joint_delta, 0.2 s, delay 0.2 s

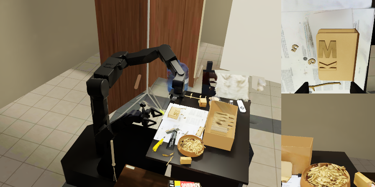R joints -7 10 -5 -128 -3 -3 35, 547 -267 165, 98 -9 20, -10 -99 8, 99. L joints 106 -6 -115 63 104 -43 -74, 615 -13 121, 0 1 -100, -100 8 0, 42. Torso joints 140. Base. Camera 851 -1503 1220, -26 78 -56, 95 32 0

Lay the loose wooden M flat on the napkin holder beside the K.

L501497500500501500500501 B500500500
